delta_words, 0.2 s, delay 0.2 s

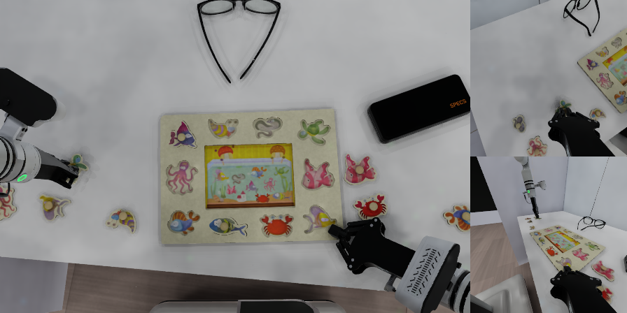R 129 832 69, -71 56 43, 52 0 86, 0. L -302 806 169, 9 99 14, 84 0 -54, 12. Camera 852, -4 97 23, 100 4 0

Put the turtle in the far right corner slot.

R right 3 down 5 near 2 tipnear 1 tipright 1 L right 24 up 3 away 6 ccw 36 close 12
